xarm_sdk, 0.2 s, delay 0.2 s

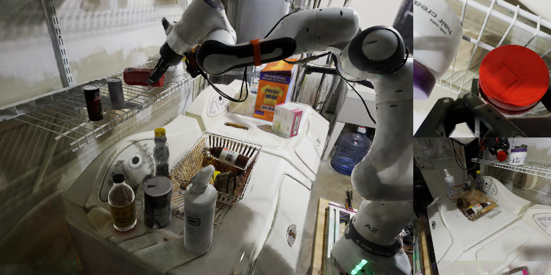R 801 -60 353, 69 -5 -72, -26 92 -30, 69. Camera 270 648 634, 34 -78 -52, -91 -42 5
arm.set_servo_cartesian([801.0, -60.1, 352.7, -157.3, 38.2, -149.9])
arm.set_gripper_position(669)

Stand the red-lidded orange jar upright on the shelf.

arm.set_servo_cartesian([831.9, -67.4, 435.9, -137.4, 29.3, -141.6])
arm.set_gripper_position(279)
